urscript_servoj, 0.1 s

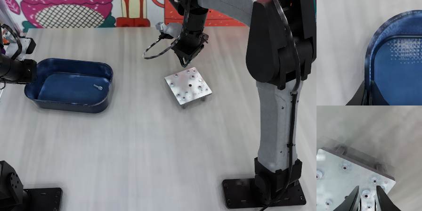R joints 22 123 104 -71 -1 -26, 383 -139 87, 0 2 -100, 75 -66 -1, 17. L joints 10 95 51 -21 11 14, 366 333 51, 45 -11 -89, -13 -99 5, 4. Camera -118 -12 636, 53 -5 -85, -5 -100 3
servoj([0.3922, 2.1424, 1.8102, -1.2323, -0.0154, -0.4588]) # right
rq_move(210) # right
servoj([0.1781, 1.6604, 0.8974, -0.3609, 0.1836, 0.2513]) # left
rq_move(244) # left

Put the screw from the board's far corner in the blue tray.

servoj([0.3314, 2.1088, 1.7369, -1.2089, -0.0038, -0.4874]) # right
rq_move(214) # right
rq_move(253) # left
